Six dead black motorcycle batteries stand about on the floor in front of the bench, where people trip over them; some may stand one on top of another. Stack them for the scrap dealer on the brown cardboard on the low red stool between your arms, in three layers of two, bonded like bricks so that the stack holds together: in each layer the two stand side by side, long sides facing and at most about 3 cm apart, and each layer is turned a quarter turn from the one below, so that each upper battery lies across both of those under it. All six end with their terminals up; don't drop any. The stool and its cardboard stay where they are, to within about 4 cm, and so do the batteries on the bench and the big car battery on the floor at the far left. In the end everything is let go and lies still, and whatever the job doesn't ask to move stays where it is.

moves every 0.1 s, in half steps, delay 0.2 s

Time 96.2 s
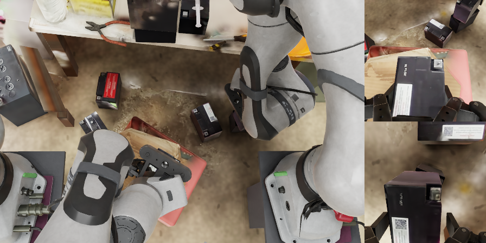C573 R578771342515599499460507591076e548607347 L502732287519588544586506450076e454581223

R502498501499500498460 L487514497
R502498499499500498460 L487514497
R502498499499500498460 L489514497
R502500499499500498460 L491512498
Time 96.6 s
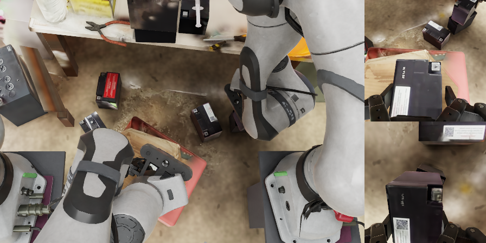C573 R577770342515599499460507591066e547607346 L502732287519588543586506450077e454581223

R502500499 L494508502
R502500499 L497506505
L499504504
L501502504
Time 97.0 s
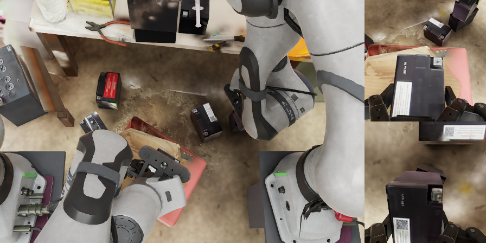C573 R577770342515599499460507591066e547607346 L501733286519588543586506449077e454581223

L502498501
L502494499
L504484499
L504476499
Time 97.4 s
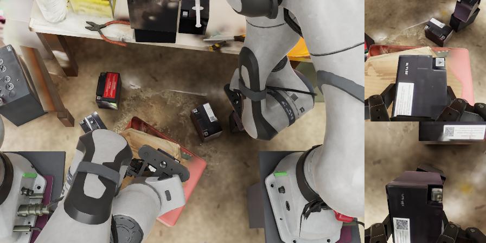C573 R577770342515599499460507591066e547607346 L501733287518588543586507450077e454581223

L504464499
L503454495
L498448492498494501500
L493448489495488503500
L492444492486476504511
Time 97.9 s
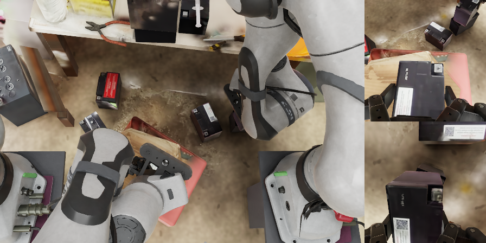C573 R577770342516599499460507591066e547607346 L503730288518587545587507451077e452579223

L492440494480466503511
R502494501 L489430505472460503508
R501490504 L486422510464458503500
R501478510 L475424517459462502500
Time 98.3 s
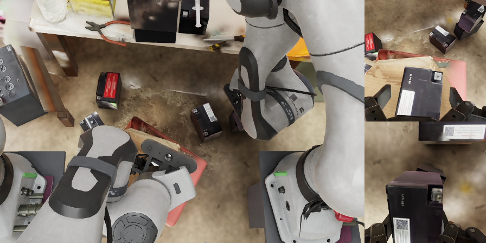C573 R577770342516599499460507591066e547606346 L503722290512589544593505463088e447571229

R500464516 L462428520455468503500
R487438514501492502490 L449446517456474505500
R472410511503484503490 L441462511458480505500
R471416509503484505490 L450484492466490505500
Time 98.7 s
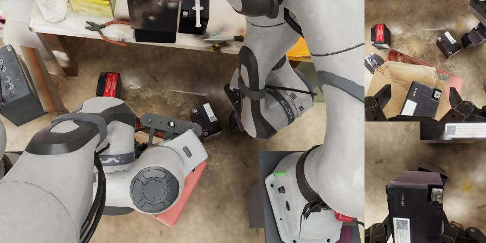C573 R578770342517598497461510591066e547604345 L503710299506594533599500483088e441559244

R457402503503484505490 L456496489472494505500
R450396497503482505490 L458500490477498506500
R445392496503480505490 L461498500481498505500
R437386496503480505490 L459498509481496505500e476488533
